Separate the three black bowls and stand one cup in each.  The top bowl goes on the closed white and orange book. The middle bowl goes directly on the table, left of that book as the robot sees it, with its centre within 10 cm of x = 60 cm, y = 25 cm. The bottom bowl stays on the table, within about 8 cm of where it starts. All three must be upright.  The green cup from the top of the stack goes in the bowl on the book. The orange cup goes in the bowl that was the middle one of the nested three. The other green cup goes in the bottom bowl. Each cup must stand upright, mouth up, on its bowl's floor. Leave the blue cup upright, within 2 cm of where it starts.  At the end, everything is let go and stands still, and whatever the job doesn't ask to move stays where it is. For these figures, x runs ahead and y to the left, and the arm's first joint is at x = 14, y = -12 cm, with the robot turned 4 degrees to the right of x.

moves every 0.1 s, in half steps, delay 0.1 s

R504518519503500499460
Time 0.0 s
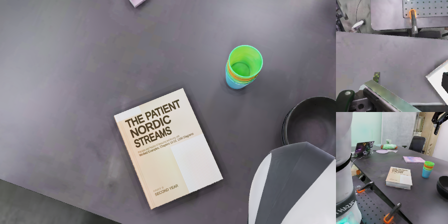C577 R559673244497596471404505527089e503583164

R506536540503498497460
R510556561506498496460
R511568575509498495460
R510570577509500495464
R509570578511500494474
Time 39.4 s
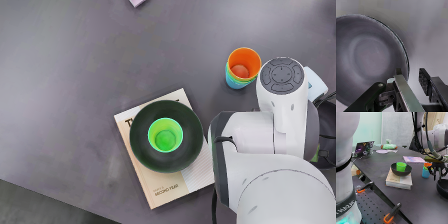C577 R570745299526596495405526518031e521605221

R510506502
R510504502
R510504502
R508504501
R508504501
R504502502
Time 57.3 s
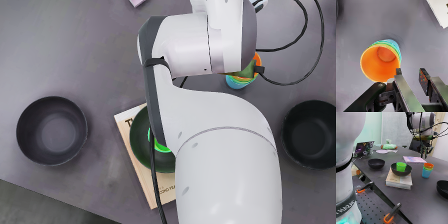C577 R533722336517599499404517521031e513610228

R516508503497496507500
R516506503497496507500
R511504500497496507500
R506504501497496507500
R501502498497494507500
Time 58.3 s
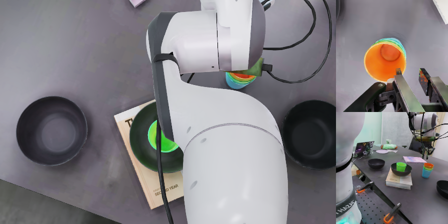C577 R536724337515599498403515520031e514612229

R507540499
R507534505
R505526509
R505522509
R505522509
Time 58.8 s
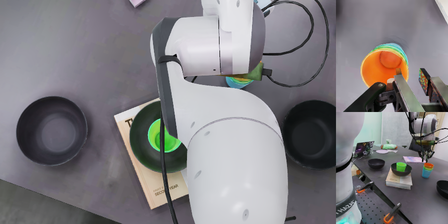C577 R537731336514599495403515520031e515615231

R508522508
R508522508
R508518508
R506512507
R506506507
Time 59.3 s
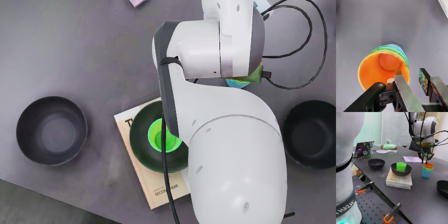C577 R537734336514599495403515520031e515616232

R503502508
R503502508
R504502506
R505502504
R504502502
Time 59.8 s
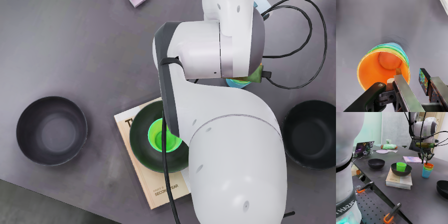C577 R538735337514599497403514519031e516617233

hold
hold
hold
hold
R499500497500500500469
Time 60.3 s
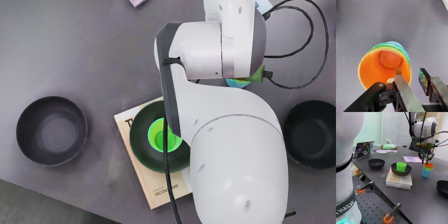C577 R538735337514599497403514519031e516617233

R499500497500500500469
R499500497500500500472
R499500497500500500482
R499500497500500500491
hold
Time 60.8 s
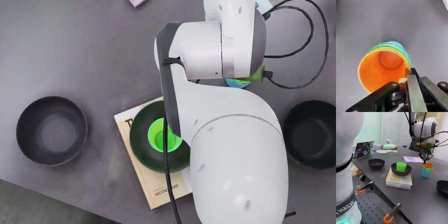C577 R538735337514599497403514519003e516616233

hold
R499484497
R499470497
R499440497
R499412497
R489378491
R479354484
R451376472
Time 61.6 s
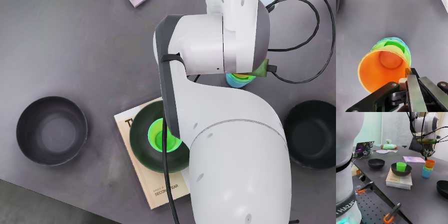C577 R538725338515599499403515519003e515613230

R426406465494502504497
R411442459494502504497
R402474450495504502497
R399488447495506502497
R398494444496508500497
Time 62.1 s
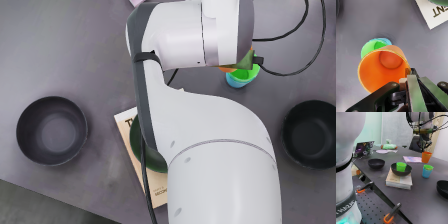C577 R526711336514599500402514516003e511605224

R427492457497508501497
R429490458498508499497
R427490461500508500497
R416492458500508500497
R433490468500508500497
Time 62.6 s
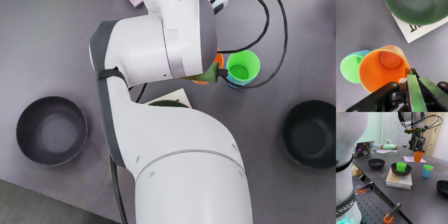C577 R511712330514599497402514516003e506602221

R429490467503506499497
R425490467503508499497
R416492463503508499497
R433490468501508498497
R431490467501506498497
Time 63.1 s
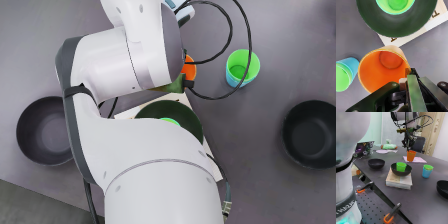C577 R497713325513599497402514516003e502600218

R429490467501506498497
R420492464503506499497
R437490470503508499497
R433490468503508499497
R431490467501508498497
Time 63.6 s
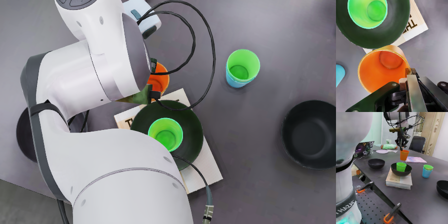C577 R483714321513599497402513516003e499599216

R419492466501508498497
R436492472501506498497
R432492470501506498497
R431492467502506496497
R421492465502508496497
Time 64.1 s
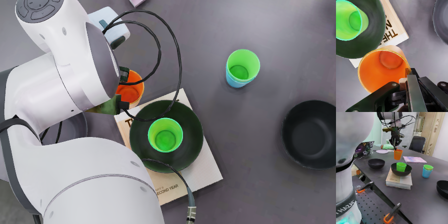C577 R469714316513599497402513516003e495598216

R440490471502508496497
R437490470502506496497
R434490471502506496497
R425492467502506496497
R442492472502508496497
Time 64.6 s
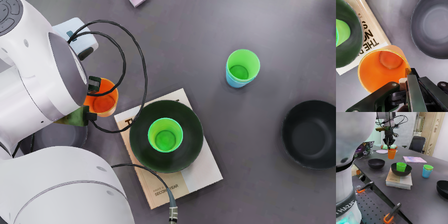C577 R455715312512599497402513516003e492598215

R438494472502508496497
R435498473500508496497
R423500470500506496497
R441500476500506496497
R435508478500506496497
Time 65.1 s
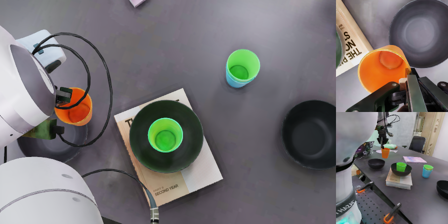C577 R442715306512599498402512516003e488598214

R436514481500506496497
R433516483500508496497
R438516488500508496497
R449520497500506496497
R462524503502506496497
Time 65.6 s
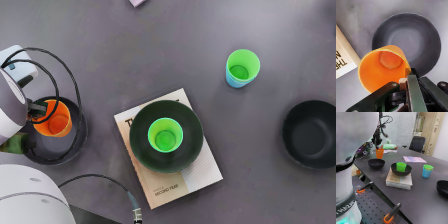C577 R430718301512599497402513516003e484599215

R471524507502506496497
R476522509501508498497
R478518510501508498497
R478516510501506498497
R478514510503506499497
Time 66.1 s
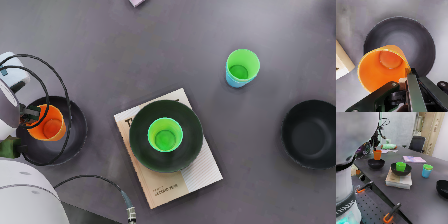C577 R427723300513599497402513516003e482602217

R479514508503506497497
R479512508503506497497
R483508508502506496497
R485502509502506496497
R488498512501506498497
